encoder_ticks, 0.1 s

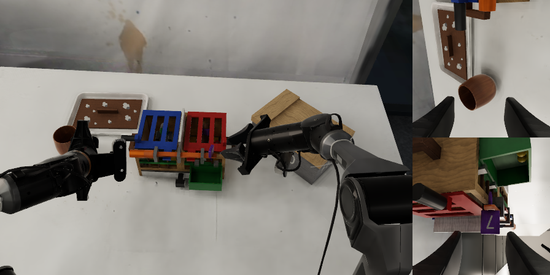R joints 1 101 -61 70 51 69, 364 -86 161, 25 76 -60, -95 30 -1, 38. L joints -40 71 -40 52 45 14, 300 228 183, 69 19 -70, -71 -2 -70, 44. Camera -152 -69 821, 63 5 -77, 8 -100 0
2058,3201,1349,2845,2634,2833,38,1588,2851,1599,2639,2556,2207,44

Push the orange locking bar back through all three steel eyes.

2057,3195,1349,2837,2648,2843,40,1589,2854,1595,2636,2553,2208,44
